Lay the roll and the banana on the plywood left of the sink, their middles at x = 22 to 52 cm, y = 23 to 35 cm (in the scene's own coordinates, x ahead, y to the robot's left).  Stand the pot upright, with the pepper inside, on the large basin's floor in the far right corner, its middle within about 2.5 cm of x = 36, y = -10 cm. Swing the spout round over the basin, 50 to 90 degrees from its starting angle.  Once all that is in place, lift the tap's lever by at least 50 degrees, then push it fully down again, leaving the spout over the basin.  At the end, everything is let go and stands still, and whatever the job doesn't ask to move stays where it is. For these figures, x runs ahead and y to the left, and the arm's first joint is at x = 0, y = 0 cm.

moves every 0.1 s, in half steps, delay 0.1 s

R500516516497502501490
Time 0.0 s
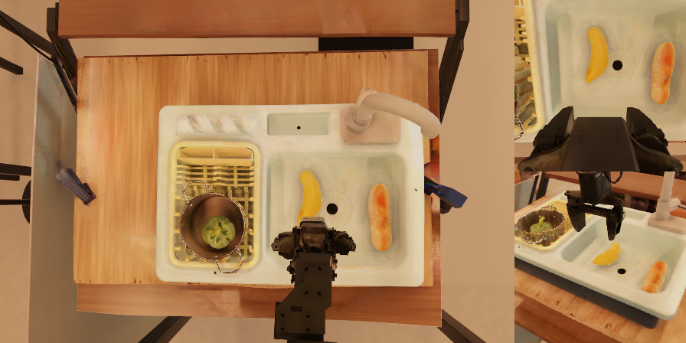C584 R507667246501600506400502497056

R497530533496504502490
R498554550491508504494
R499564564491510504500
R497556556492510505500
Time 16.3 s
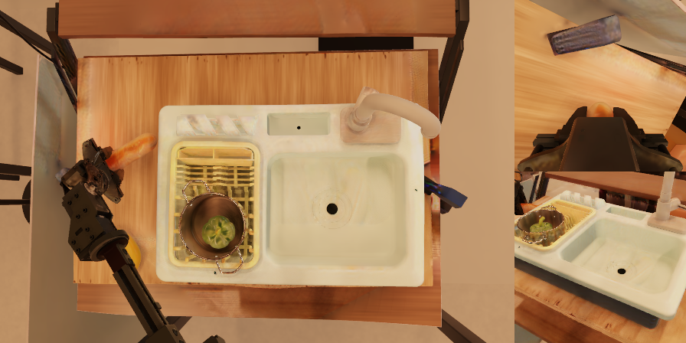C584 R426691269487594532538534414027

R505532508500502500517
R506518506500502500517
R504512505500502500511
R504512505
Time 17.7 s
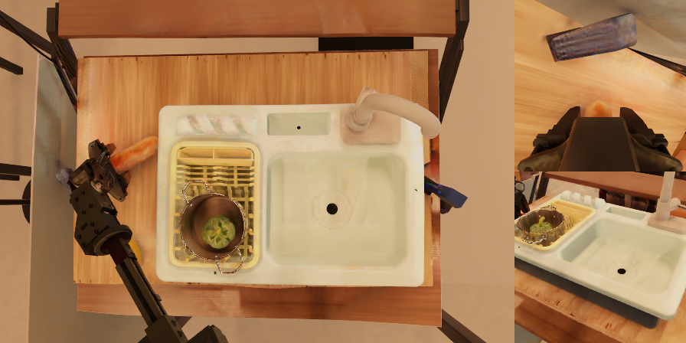C584 R426696269488594531539533414042

R523430477496514500477
R532412470493528503477
R540414461488550504486
R546420458483568506500
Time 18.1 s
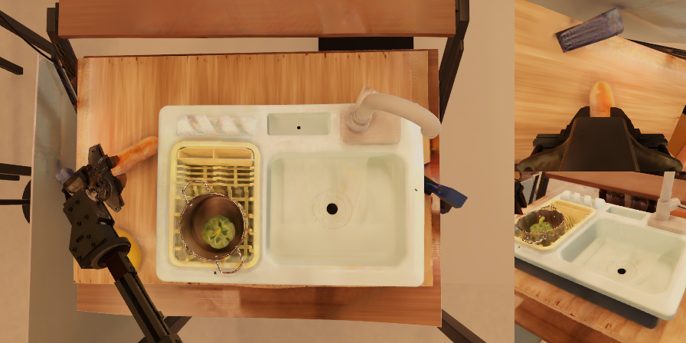C584 R430685265490595529523530407021

R559428451481574505500
R567432447481574505500
R572444445481572505500
R575456445481572505500
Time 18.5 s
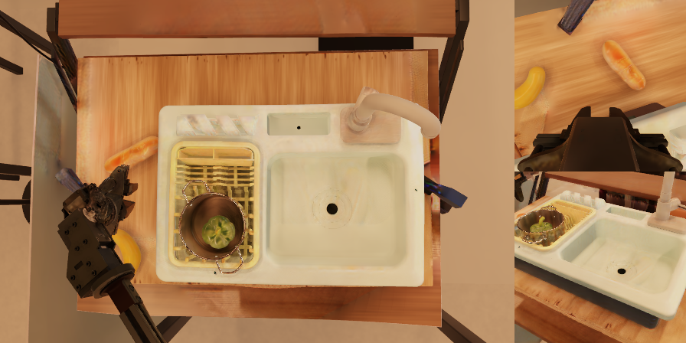C584 R440674256500598518471517406020

R576468443480576507500
R576478443478576506500
R570484449481566505500
R563488456484556504500
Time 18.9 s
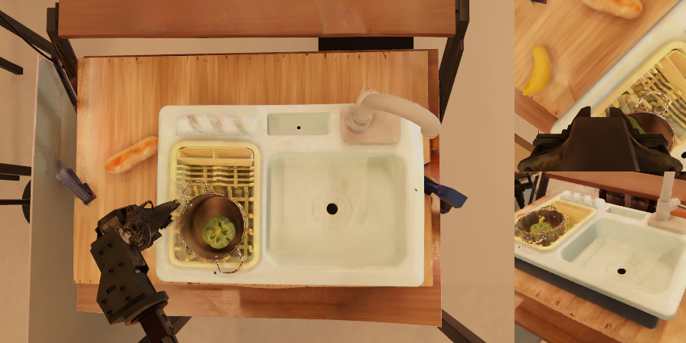C584 R454670247502600504426504432020

R540492472491532504500
R518490490496510502500
R505492496
R503494495
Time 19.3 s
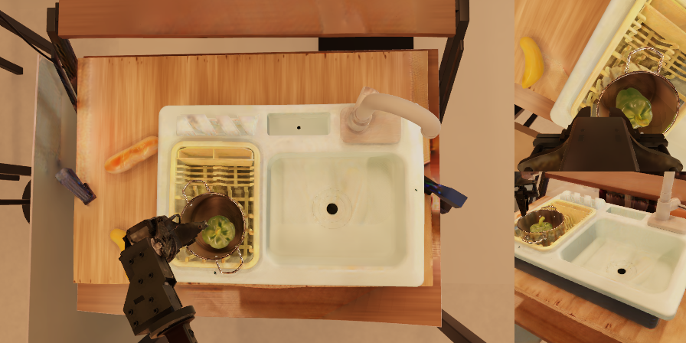C584 R460669243500600498415499448020

R503494495
R504494498
R504496498
R502498497
hold
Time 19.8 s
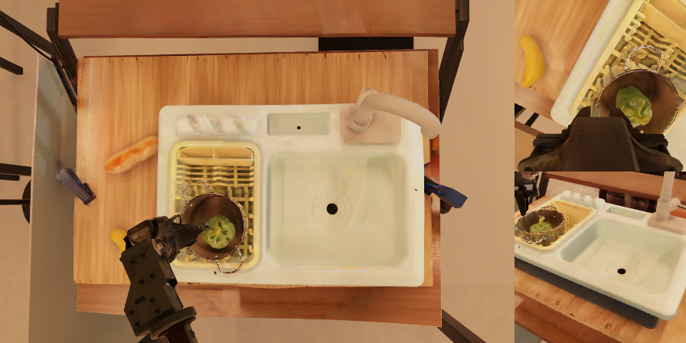C584 R461669243500600498415499448020

hold
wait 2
R500516500
R498530499
R497536501
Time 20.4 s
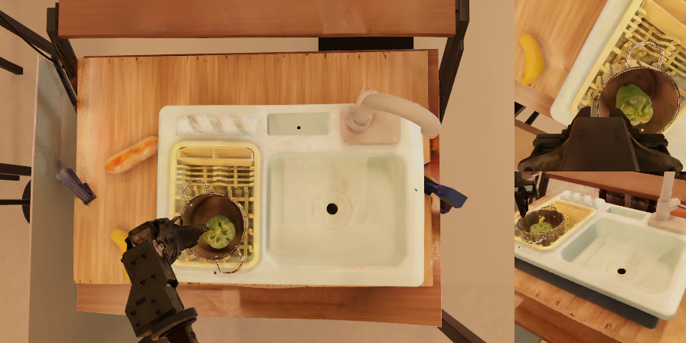C584 R461670242501600497415499448020

R495536504
R497532505
R497534505
R495522504502500501481
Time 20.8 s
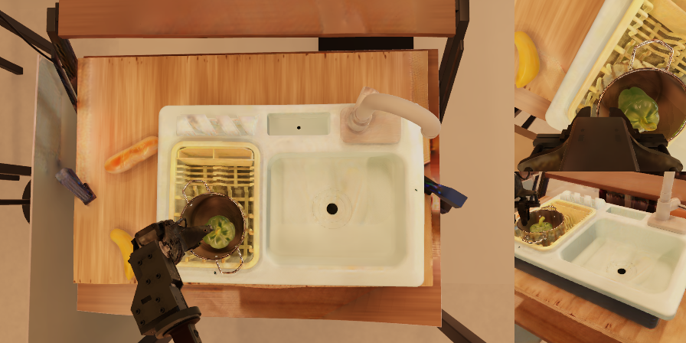C584 R461674242500600498415499448020

R497512505500500500481
R494506506502500501493
R495508504502500501494
R497508505502500501494
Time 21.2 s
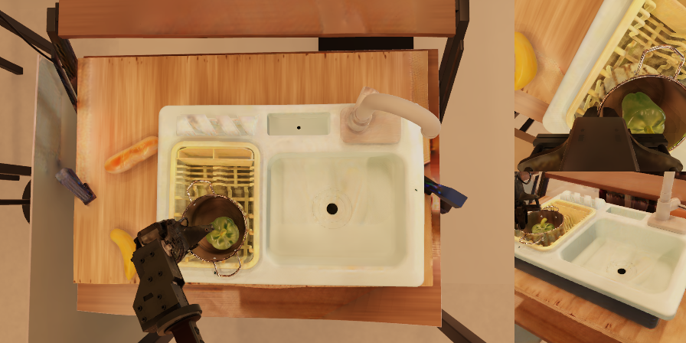C584 R461676242500600498414499448007

R496508502500500500494
R493480503
R495454501
R496428500
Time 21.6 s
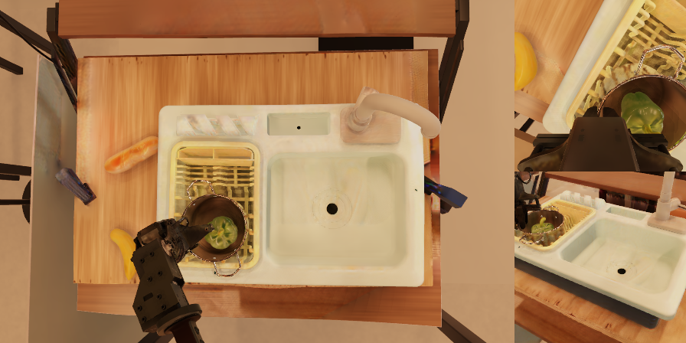C584 R461675242500600497414499448007

R493406500
R495416501
R496426502507498504495
R498454499
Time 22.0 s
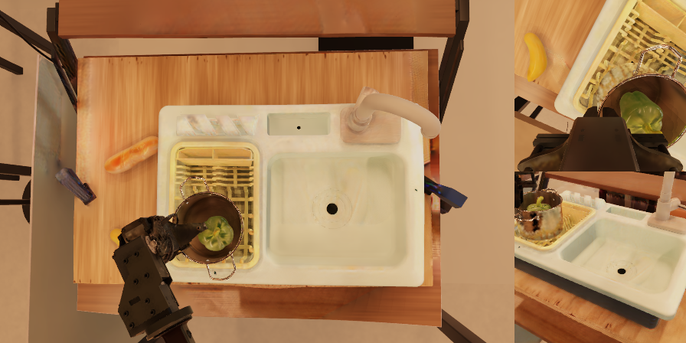C584 R461663243502600495414499449006

R499474497
R500484496
R502484497
R500484496
R499486497
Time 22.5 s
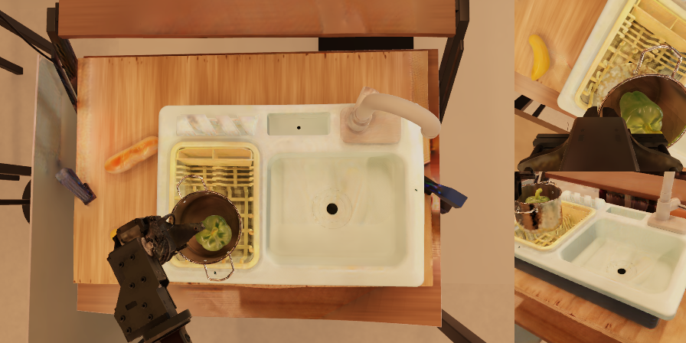C584 R461661243501600496414499449006

R501488498
R500492500
R500496500
hold
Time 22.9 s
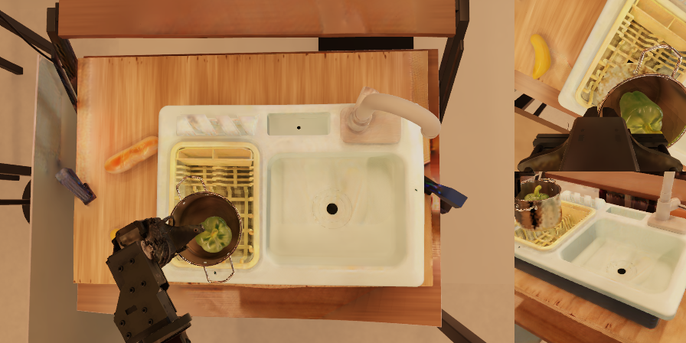C584 R461659243500600496414499449006

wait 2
R527500505500498500495
R554498511500494500495
R580502515500492500495
R606508521499494497495
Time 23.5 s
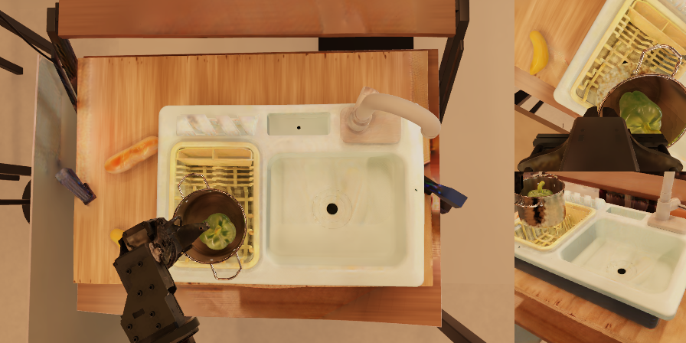C584 R465657243500600498417499444006

R612514523498494499495
R612518523500494500495
R609528523500496500495
R607536524502498501495
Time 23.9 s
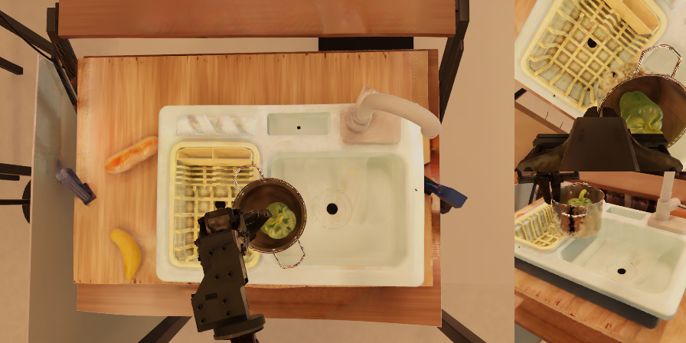C584 R485659246501600495423498436006

R604548520500496500495
R601558518500496500495
R596566518498494499495
R595570517498492499495
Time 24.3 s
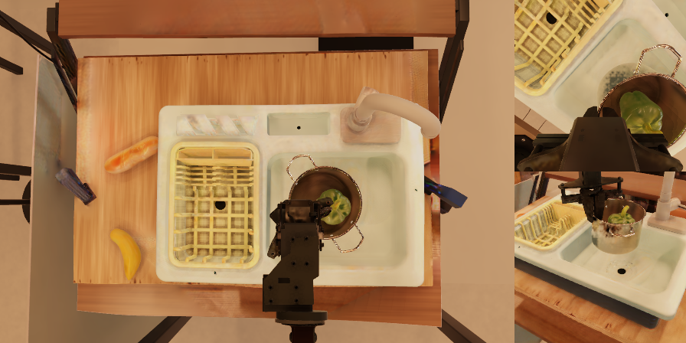C584 R503666250501600498429499430006

R573568511
R550560506
R527550502
R512544500
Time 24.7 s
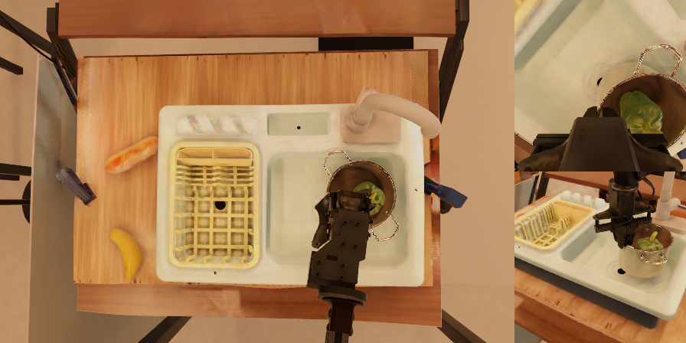C584 R515676252501600498431499428006

R505530499497502501514
R503518499499500502514
R504514498499502502511
R504514498
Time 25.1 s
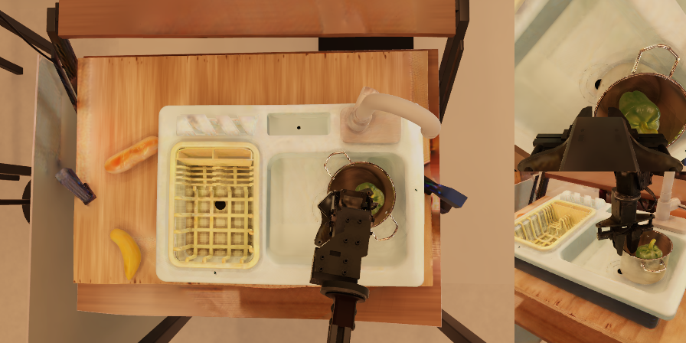C584 R515678253501600498431499428018

R505514499
R503514499
R501512498
R501508498
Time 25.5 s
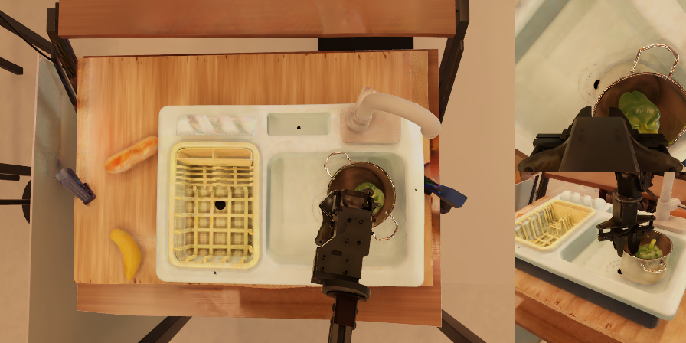C584 R516679253501600498430499428018

R501504498
hold
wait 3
R500472500
R501440503
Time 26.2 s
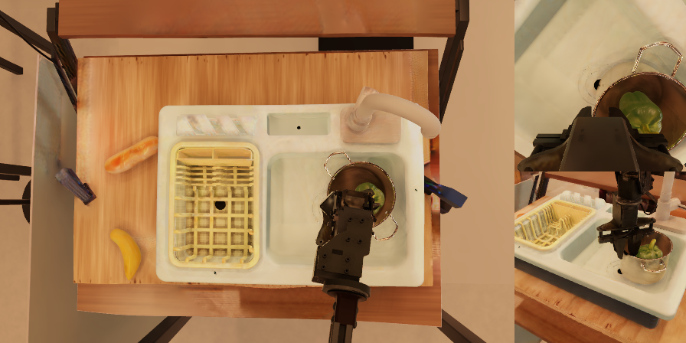C584 R516680252501600497430498429018

R518414517513506510529
R533400534529512517529
R559396542547522530518
R574394549560530540500
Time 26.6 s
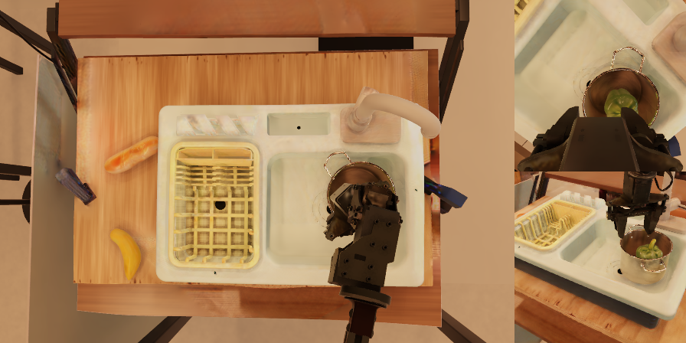C584 R517669256493600504428498431044

R588394552565536543500
R594396554566536542500
R580412550554530535500
R566428546543524526500
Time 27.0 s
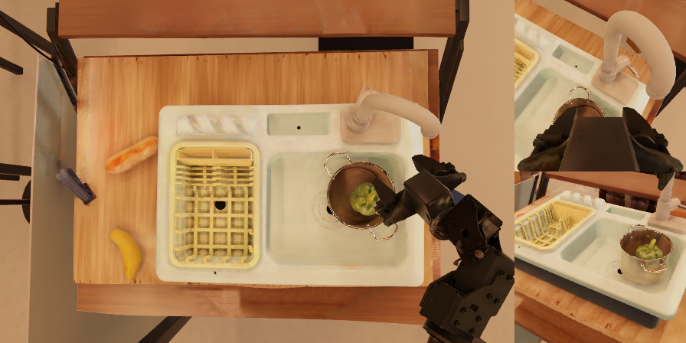C584 R531645269465578552415497448047

R529474550522512513500
R498500550506504501500
R480510546
R474508540
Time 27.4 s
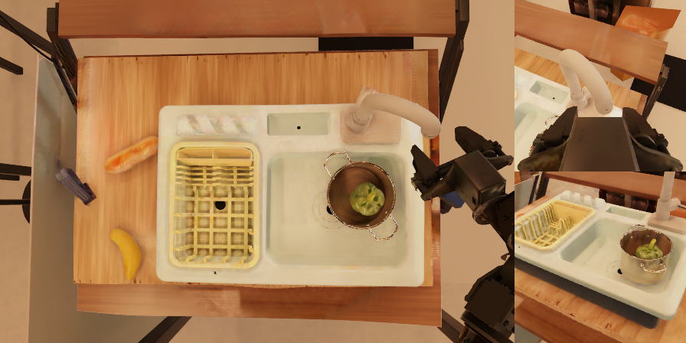C584 R538640278465566567410496457047

R476504525
R486498512
R494494506
R495494504
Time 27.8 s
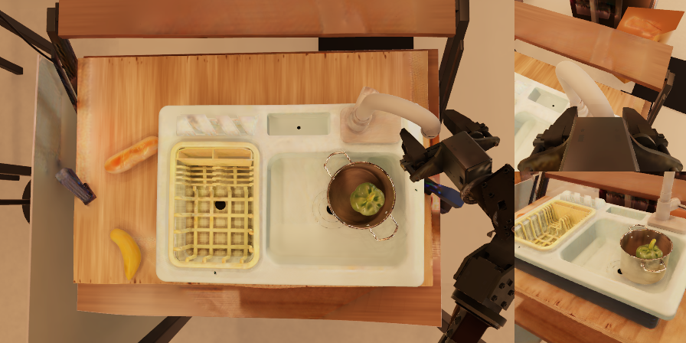C584 R536641282464566566410495456047

R493494503
R493494503
R493494503
R497496501
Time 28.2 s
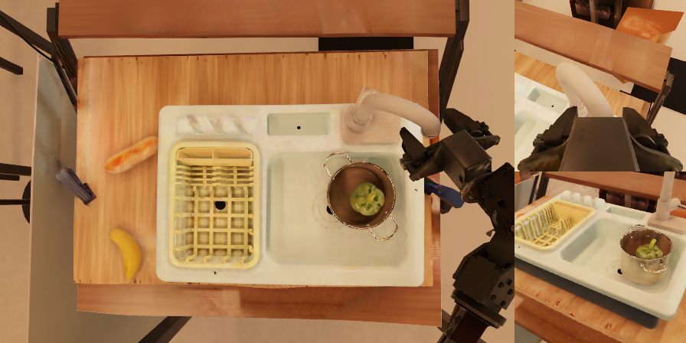C584 R536641282464566566410496456047

hold
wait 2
R485498486500508500500
R472498472500518500500
R460500462500524500500
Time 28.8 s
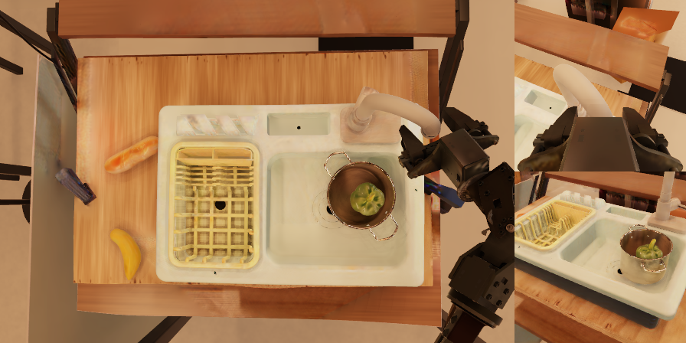C584 R535642282468566568408496460047

R455488459503528499500
R446488461503530499500
R438492468503530499500
R432490478503526499500
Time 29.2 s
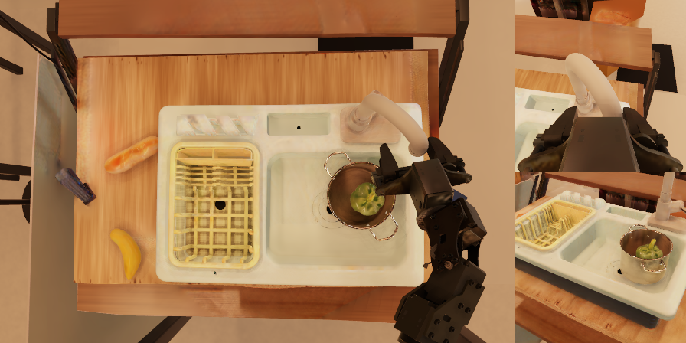C584 R531643275487567573401497485048

R428490485503524499500
R423492496502522501500
R420492501502518501500
R440496504
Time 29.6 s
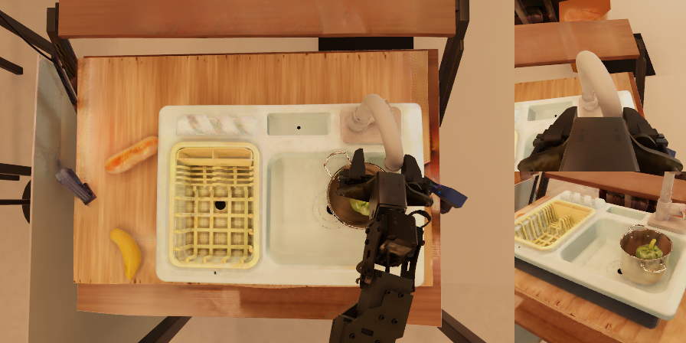C584 R524642273507568573401498512048

R458498500503492499500
R482502499
R493502496
R493502496
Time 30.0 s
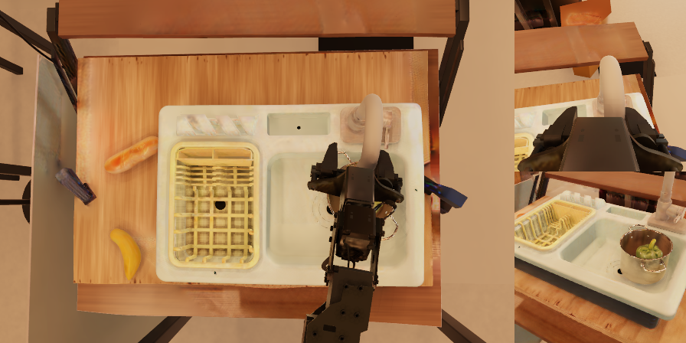C584 R518641274508567574401498512048

R493504496
R495502497
R497500498
hold
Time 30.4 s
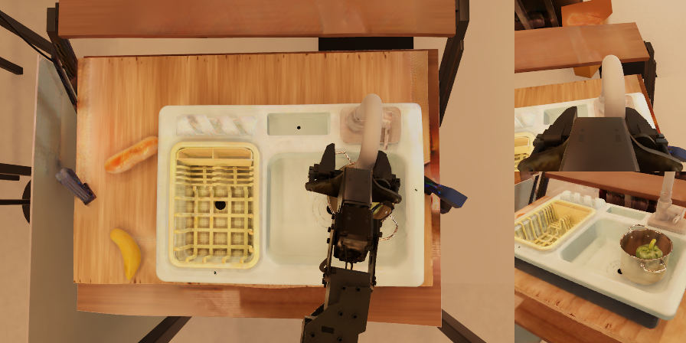C584 R517641274507566574401498511048

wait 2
R509500473498502499500
R522502448
R541508420501506498474
R562518404502512497474
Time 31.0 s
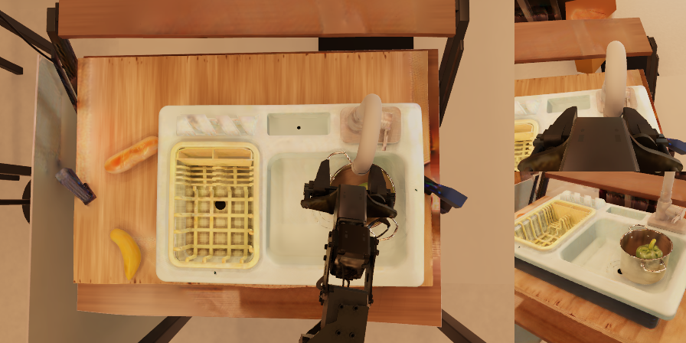C584 R516642268505567574400499507043

R570552460523522488484
R566580526544528484500
R551596551538516488500
R526584539514502499500
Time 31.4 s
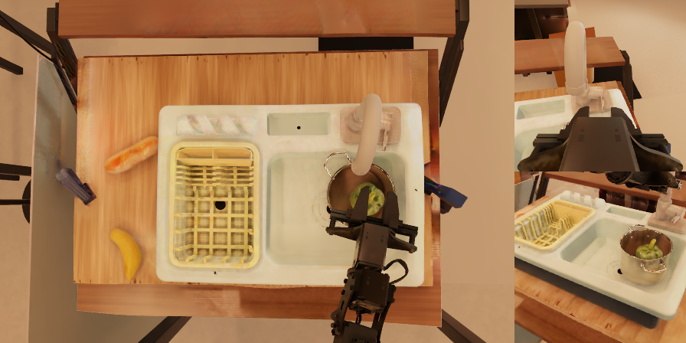C584 R526649264518546587402504519023

R522584548521492501500
R528574551526494499500
R533586543512498503500
R525560520
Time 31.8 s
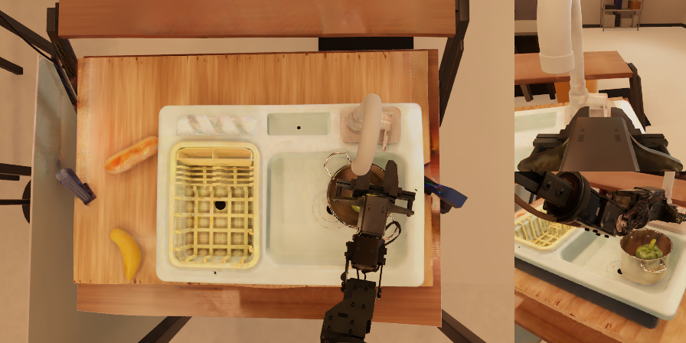C584 R528661274513529595401501514023

R520528505
R515504502
R515498502
R512500503
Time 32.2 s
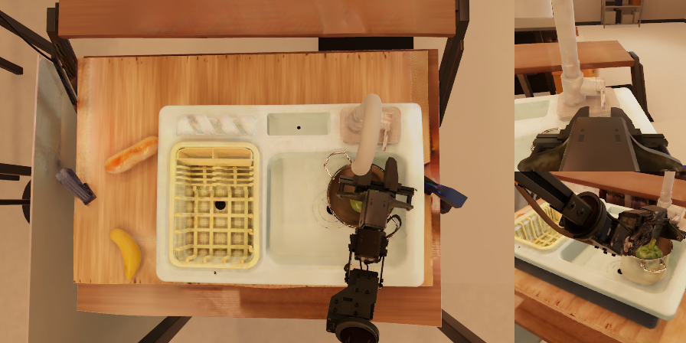C584 R529668275513530594401499514023

R512500503
R511500502
R506500501
hold
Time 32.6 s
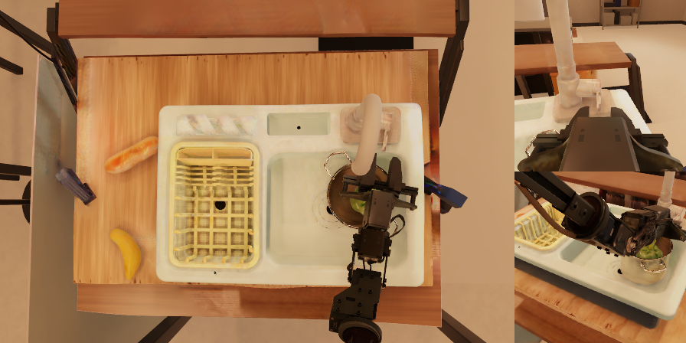C584 R531667275514529595401500515023

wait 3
R496506514500502500500
R491510527500506500500
R490514532498502503500
R488514532
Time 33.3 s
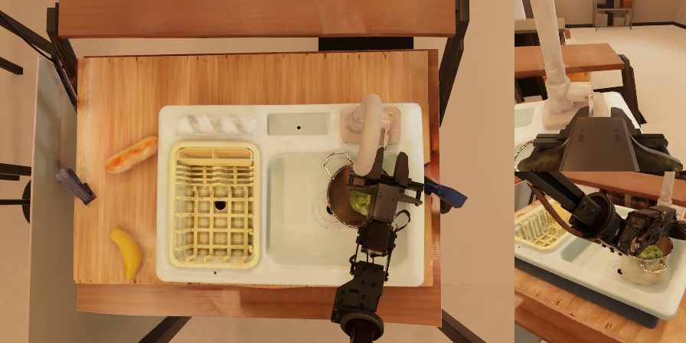C584 R533668278519528594402500519023

R486514520496496502478
R489510507496496502478
R492504502499498502490
R496504500499500502494
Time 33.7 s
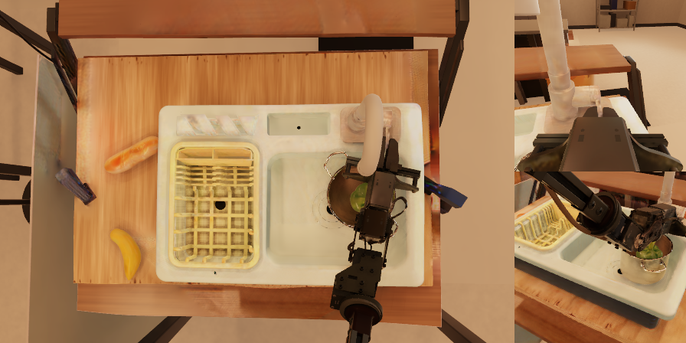C584 R532668281516528595401500517007

R496506500496500502494
R496506500496500502494
R496500500487502502494
R498496499477504503494
R501490498466506503494
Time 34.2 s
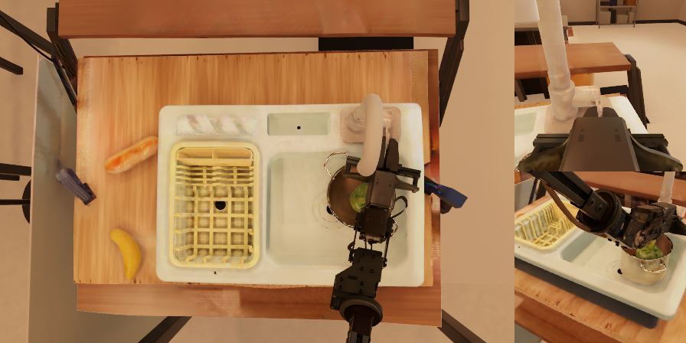C584 R532668281517532593402501517007

R501490498460506501494
R502486501454502507494
R501486503449496511494
R498486508450492517494
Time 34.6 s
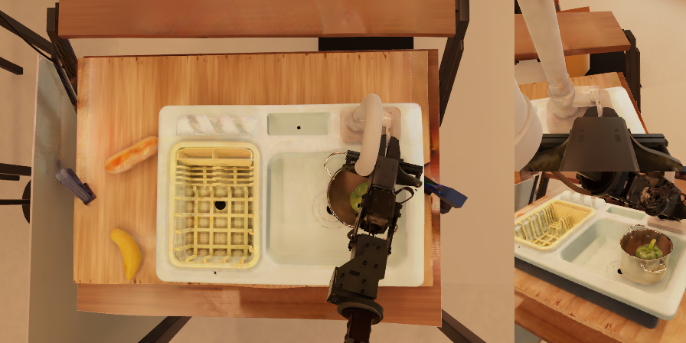C584 R532667281519556581402504520007

R502488508451494515495
R502492508452496511495
R503492511453500512496
R503494511457500509496
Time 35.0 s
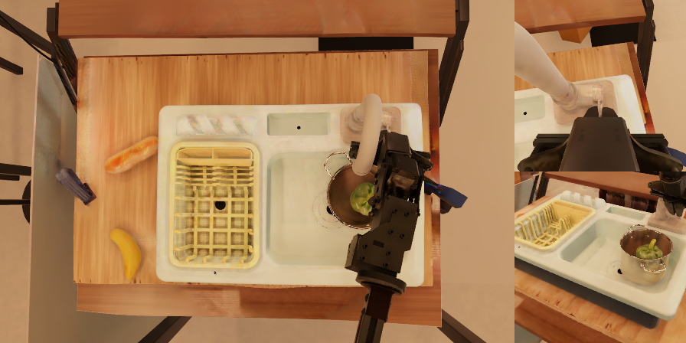C584 R531665282506586551401499514005

R503498511459500506496
R503498511466500506496
R501500510472500504496
R503502507485502502496
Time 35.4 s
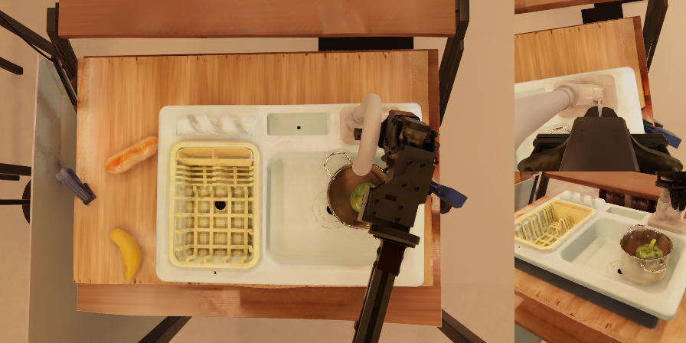C584 R531664283502596529401498513005

R501504505
R501504503
R500504500
hold
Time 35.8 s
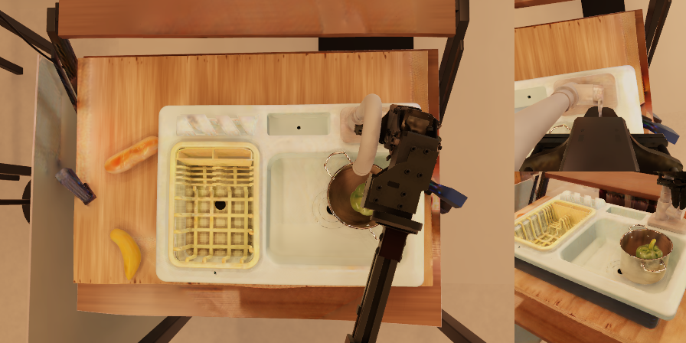C584 R531664284501598522401498512005

R500504500512502500496
R499506497523502497496
R500502496536502494496
R500506493544502493496
R501506491550502490496
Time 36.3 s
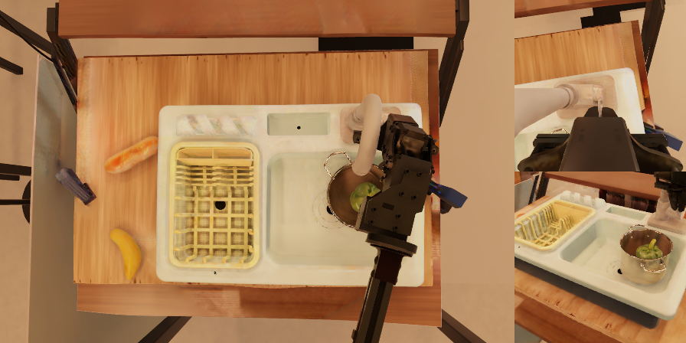C584 R531665283503594533401499513005

R502508492554502488496
R501510494555504486496
R503512495556508484496
R500516496558506485496
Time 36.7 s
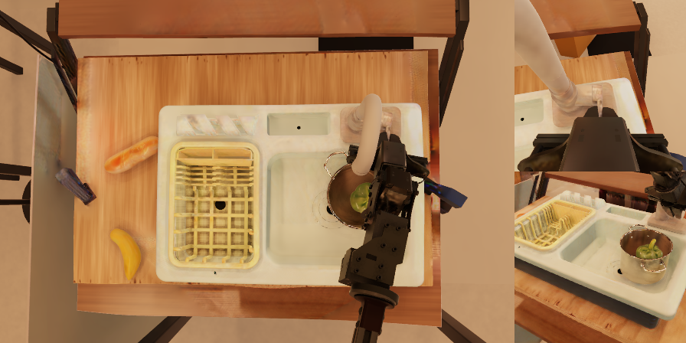C584 R531666281512573568401502516006

R499516497558504488495
R502518497552498494495
R497518501549490496495
R503518499536494498495
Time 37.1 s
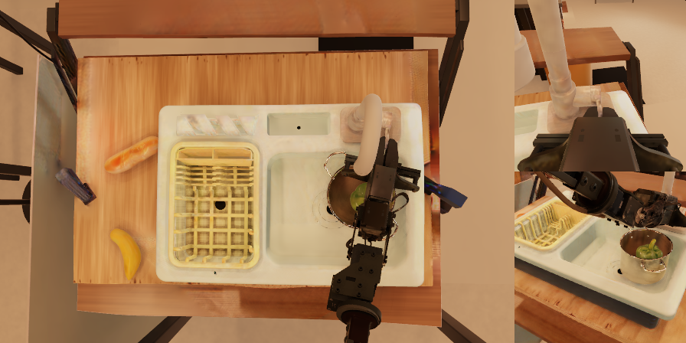C584 R531668281517540590402502518006

R503514499527496498495
R503510499514498499495
R503506499
hold
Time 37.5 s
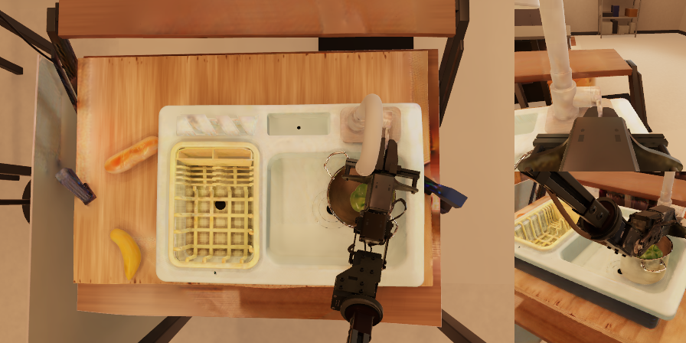C584 R531668281515524596401501516006

R500504500
R498504499
R500504500
R500504500
R501504498
R500504500
R500504500
R498506499
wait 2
R500504500
R500504500500500500517
R500504500500500500517
R500504500500500500513
R500494500
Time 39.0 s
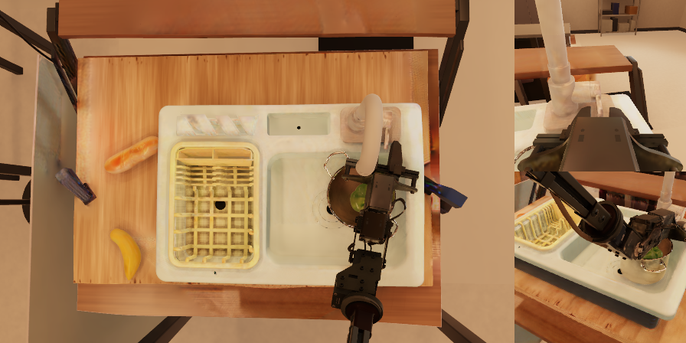C584 R532670281515525596401500516019

R501496498
R501496498
R500496500
R494490478499504497500
R491480457499506497500
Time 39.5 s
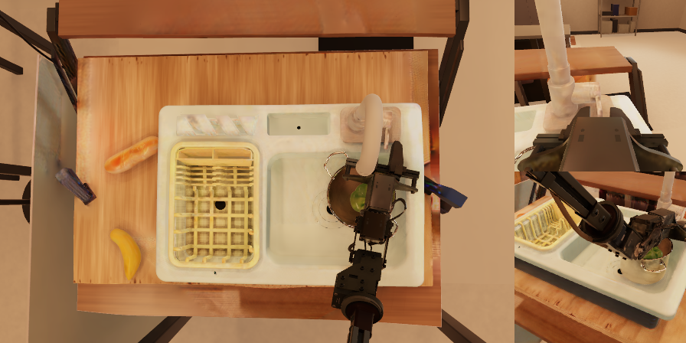C584 R532670280516525596401499517021

R485464442490506501525
R483444439482506503525
R482416436464506509514
R483398434453506512500
